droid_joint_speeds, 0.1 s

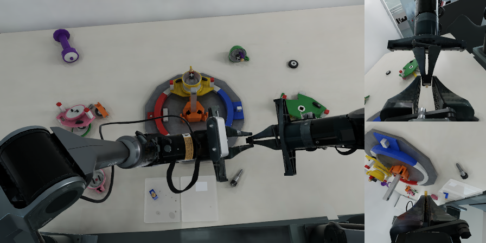R joints -6 85 -28 67 56 24, 223 -158 115, 18 75 -64, -94 -5 -33, 4. L joints -45 116 -47 38 -54 2, 217 -132 131, 15 -96 -26, -94 -5 -34, 22. Camera 2 0 695, 43 2 -90, -4 -100 -4

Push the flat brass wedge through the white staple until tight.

[0.00, 0.00, 0.00, 0.00, 0.00, 0.00, 1.00, 0.00, 0.01, 0.00, 0.00, -0.01, 0.01, 0.77]
